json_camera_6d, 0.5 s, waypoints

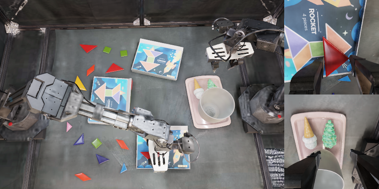R 291 -99 874, 2 39 92, 99 -11 3, 45. L 39 221 849, -6 52 85, 5 86 -51, 40. Camera 918, 0 -37 -93
{"right": {"position": [0.291, -0.099, 0.874], "rotation": [-0.117, -0.914, 0.388, 0.993, -0.114, 0.030], "gripper": 0.045}, "left": {"position": [0.039, 0.221, 0.849], "rotation": [0.997, -0.014, 0.082, 0.054, 0.856, -0.514], "gripper": 0.040}}

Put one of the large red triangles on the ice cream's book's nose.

{"right": {"position": [0.291, -0.099, 0.874], "rotation": [-0.117, -0.914, 0.389, 0.993, -0.115, 0.029], "gripper": 0.045}, "left": {"position": [0.050, 0.221, 0.832], "rotation": [0.999, -0.025, 0.034, 0.039, 0.842, -0.538], "gripper": 0.029}}
